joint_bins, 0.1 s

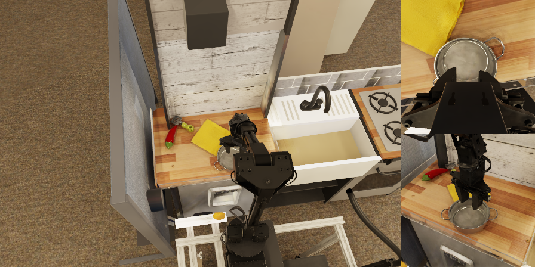R joints -3 2 36 -2 49 8, 262 -18 73, 2 0 -100, -16 -99 0, 30. Camera -161 122 913, 50 -4 -86, -9 -100 -1

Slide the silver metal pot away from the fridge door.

128 128 128 128 128 128 135
